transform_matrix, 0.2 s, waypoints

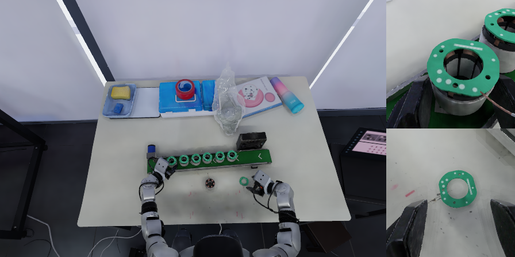R 314 -196 37, 39 60 -70, 83 -56 -1, 53. L 407 166 54, 74 -53 -42, -58 -81 1, 44. Camera 51 51 1084, 46 1 -89, 0 -100 -2
right matrix: 0.399 0.829 0.392 0.314 0.575 -0.559 0.597 -0.196 0.714 -0.013 -0.700 0.037; gripper: 0.053
left matrix: 0.346 -0.581 0.737 0.407 -0.233 -0.814 -0.532 0.166 0.909 0.013 -0.417 0.054; gripper: 0.044

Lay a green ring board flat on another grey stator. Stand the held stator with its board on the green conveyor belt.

right matrix: 0.394 0.831 0.391 0.314 0.580 -0.556 0.596 -0.195 0.713 -0.008 -0.701 0.038; gripper: 0.054
left matrix: 0.366 -0.569 0.737 0.407 -0.236 -0.822 -0.518 0.168 0.900 0.015 -0.435 0.052; gripper: 0.053
